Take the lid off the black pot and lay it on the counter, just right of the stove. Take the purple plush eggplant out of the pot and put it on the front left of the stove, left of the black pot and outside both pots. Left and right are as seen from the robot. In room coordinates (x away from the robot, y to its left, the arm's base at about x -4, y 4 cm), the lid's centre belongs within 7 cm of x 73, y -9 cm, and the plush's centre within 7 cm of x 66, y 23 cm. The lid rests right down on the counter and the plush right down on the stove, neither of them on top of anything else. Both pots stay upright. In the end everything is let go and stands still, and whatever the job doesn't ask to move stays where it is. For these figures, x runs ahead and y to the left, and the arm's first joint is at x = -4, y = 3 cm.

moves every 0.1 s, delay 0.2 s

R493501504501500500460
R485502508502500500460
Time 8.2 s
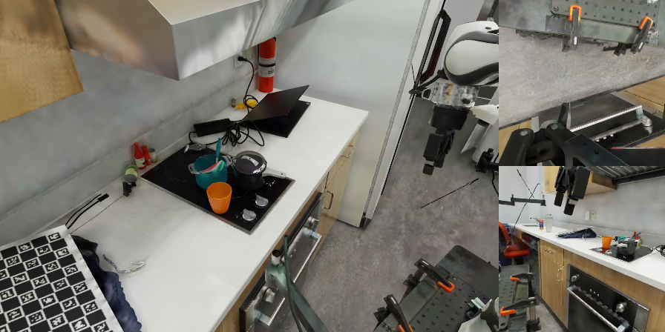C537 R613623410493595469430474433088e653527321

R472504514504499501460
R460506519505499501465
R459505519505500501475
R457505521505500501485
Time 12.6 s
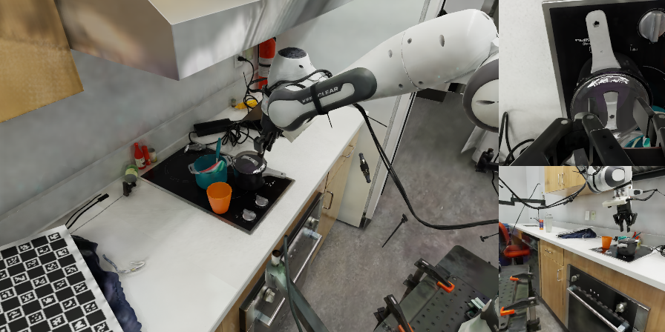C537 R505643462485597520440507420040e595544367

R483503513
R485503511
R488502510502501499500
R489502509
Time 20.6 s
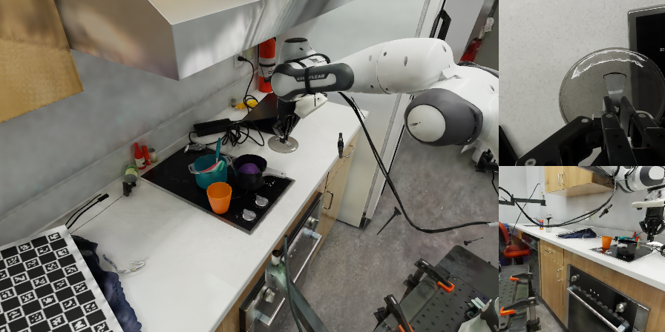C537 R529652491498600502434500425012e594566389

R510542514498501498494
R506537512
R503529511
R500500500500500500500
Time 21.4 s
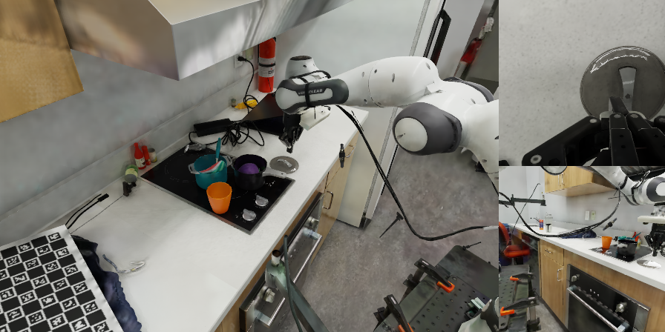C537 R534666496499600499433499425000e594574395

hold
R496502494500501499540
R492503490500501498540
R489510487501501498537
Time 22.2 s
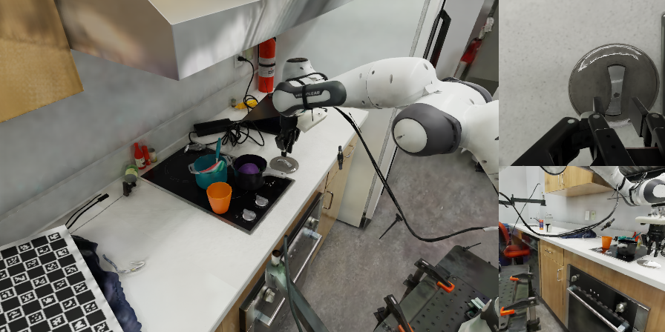C537 R530668492499600499435499424040e593574393

R501515499501503498500
R501515500501503498500
R500516501501503498500
R500516501501503498500
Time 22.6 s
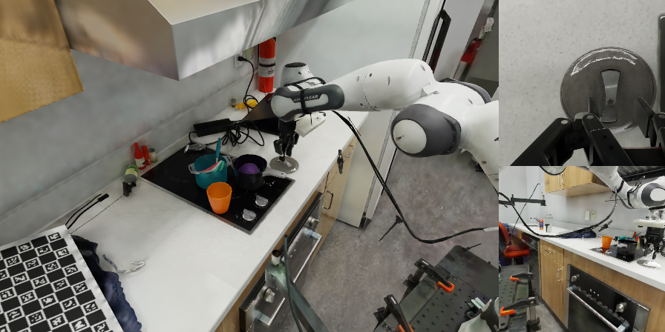C537 R530671492499600499434499425040e592574393

R500516501501502498500
R499515502502502498500
R499512502502502499500
R499509502502502499500
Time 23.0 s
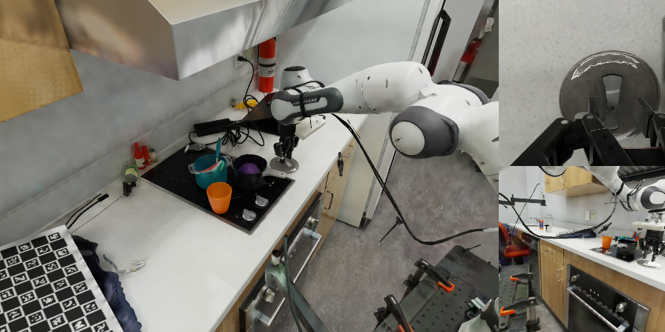C537 R530674491500600498434499425040e592575394

R499507501501502499500
R499505500501502498500
R499505500501502498500
R499505500
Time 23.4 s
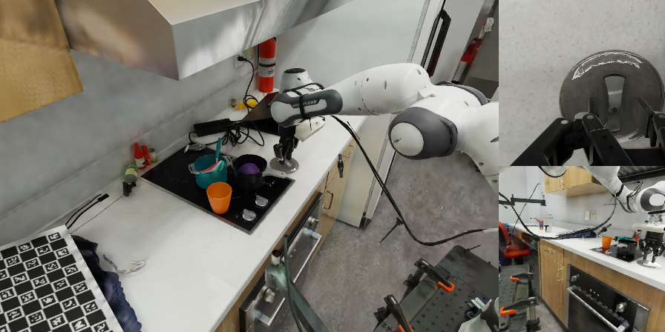C537 R530675492500600499434499425040e592576394

R500504501
R501502502
R501501503
R502499503
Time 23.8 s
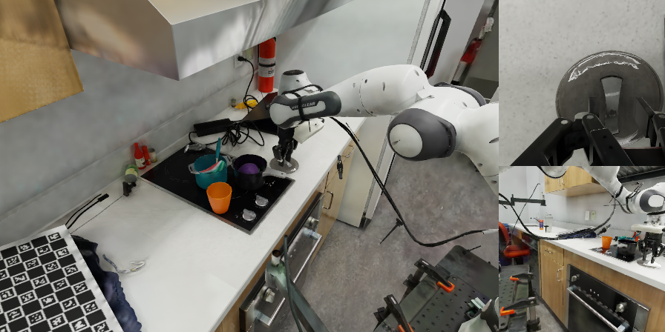C537 R530676491500600499433500426040e591576394

R501499503
R500499502
hold
hold
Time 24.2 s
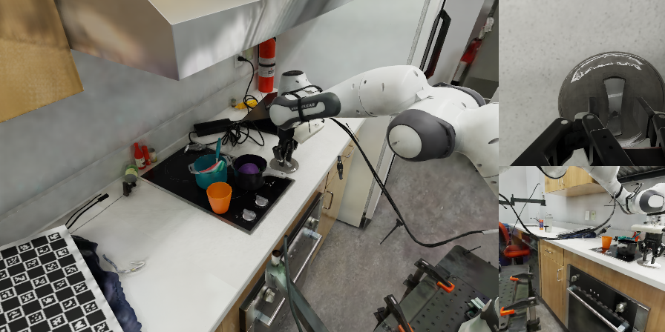C537 R530676492501600500433501426040e591576393

hold
hold
hold
hold
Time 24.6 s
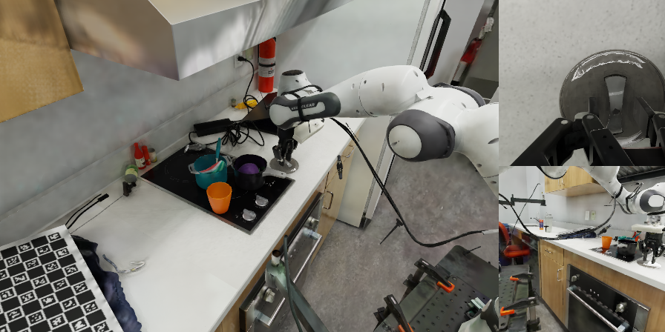C537 R530676492501600500433501426040e591577394

hold
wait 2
R500499499500500500460
R500499499500500500460
R500499499500500500463
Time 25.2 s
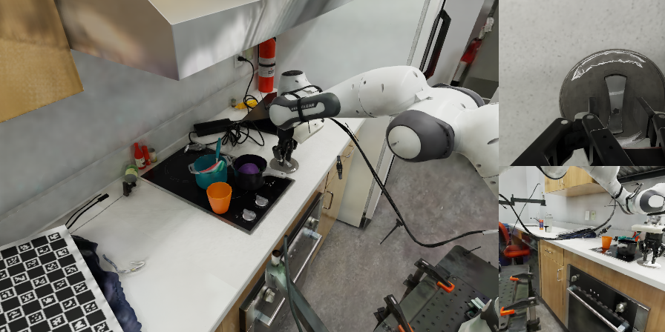C537 R530676492501600500433501426037e591577394

R501499499500500500474
R501500499499500500483
R501500499499500500488
R501500499499500500488
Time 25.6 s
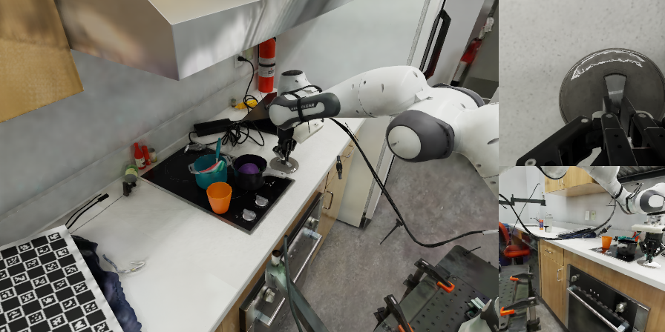C537 R530676492501600500433501426012e591577394

R501500499499500500488
hold
hold
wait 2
R500492500
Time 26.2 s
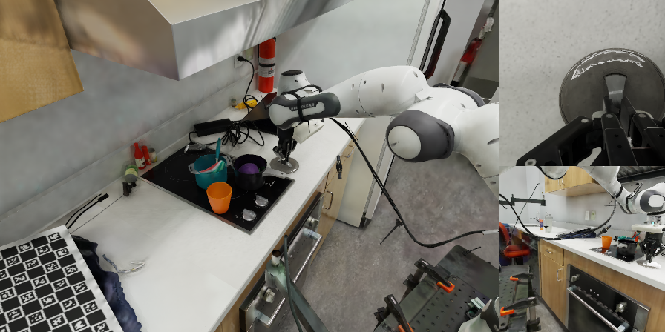C537 R530676492502600500433501426012e591577394

R500484500
R504484505500503501490
R508485509500505501490
R512489512500509501490
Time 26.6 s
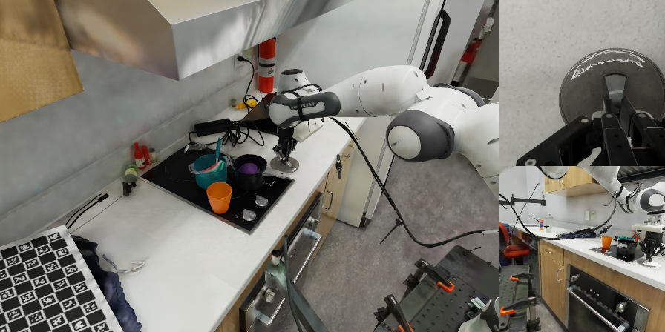C537 R530674493502600500432501427012e591577394

R512492513500511501490
R508495510500509501490
R505499508500507501490
R502502507500506501490
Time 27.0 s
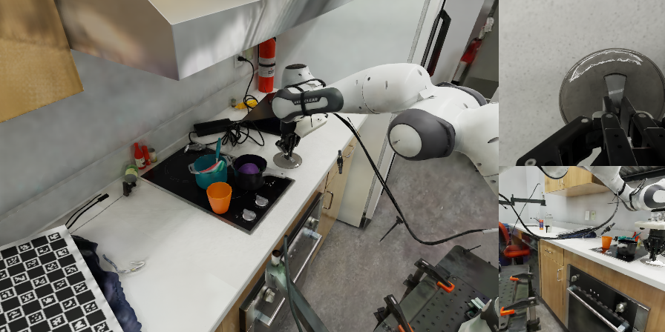C537 R534672496502600499426501433012e592577395

R500504505500504501490
R499506504500503502490
R498508504
R498509504
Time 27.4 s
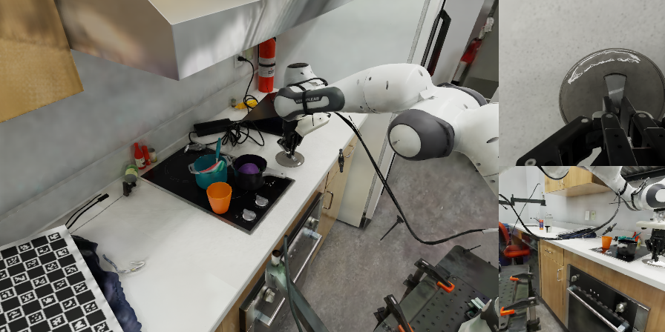C537 R536673497502600499424501435012e593578396

R497508505
R496506505
R495503505
R495501505
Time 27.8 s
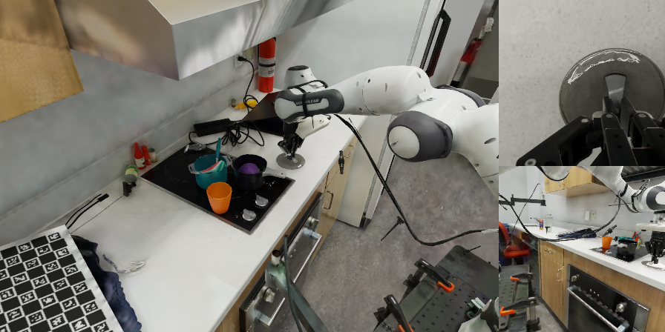C537 R536675497503600498423501436012e593579396

R495500505
R496500505
R498501503
R499502502501499500528
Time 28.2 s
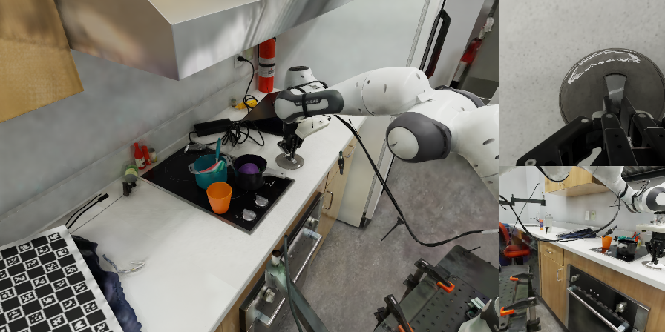C537 R535675497501600499423500437012e593579396

R499501500500499500528
R500501500500499499528
R500500499500499499519
R500500499500499499509
